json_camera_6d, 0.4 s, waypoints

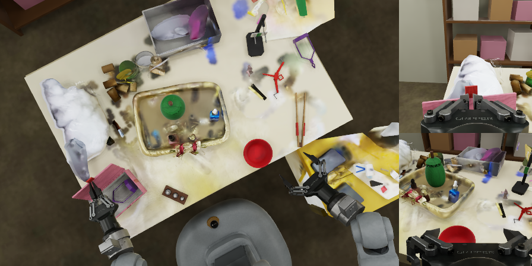R 291 96 1057, -55 -56 61, 74 -67 5, 102. L -347 166 1069, -49 -78 39, 85 -52 3, 8. Camera 1263, 0 -6 -100
{"right": {"position": [0.291, 0.096, 1.057], "rotation": [-0.387, -0.475, -0.790, 0.737, -0.675, 0.045], "gripper": 0.102}, "left": {"position": [-0.347, 0.166, 1.069], "rotation": [-0.183, -0.344, -0.921, 0.852, -0.522, 0.026], "gripper": 0.008}}

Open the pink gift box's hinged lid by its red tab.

{"right": {"position": [0.291, 0.096, 1.057], "rotation": [-0.387, -0.475, -0.790, 0.737, -0.675, 0.045], "gripper": 0.102}, "left": {"position": [-0.349, 0.163, 1.070], "rotation": [-0.183, -0.345, -0.920, 0.853, -0.521, 0.026], "gripper": 0.008}}
